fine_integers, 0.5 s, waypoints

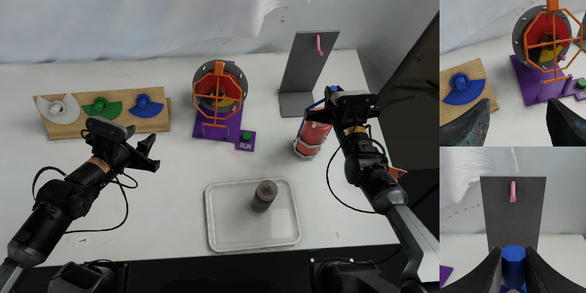R 404 -283 276, 97 3 -25, 3 -100 0, 18. L 298 166 278, 78 -36 -51, -42 -91 0, 46. Camera -5 -8 871, 42 0 -91, -2 -100 -1
40401,-28271,27578,-24648,-433,-19181,1791,29792,16605,27826,24982,-5521,14235,4554

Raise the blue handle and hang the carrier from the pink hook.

46167,-28119,30864,-24125,-280,-19977,248,29741,16639,27731,25038,-5530,14218,4601
